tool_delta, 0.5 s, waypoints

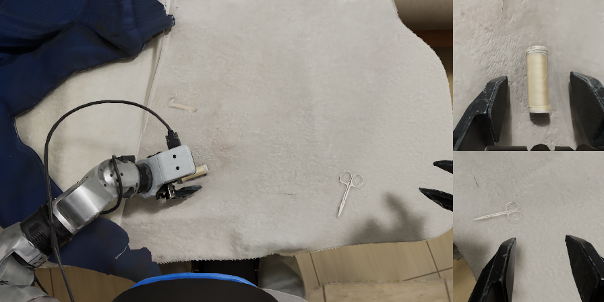R 304 559 105, -59 67 45, 58 -3 82, 39. L -64 701 141, 67 71 21, 28 1 -96, 49. Camera 710, 0 97 25, 100 0 0

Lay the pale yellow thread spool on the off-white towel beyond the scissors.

R500500500500500500501 L501501501500501500464
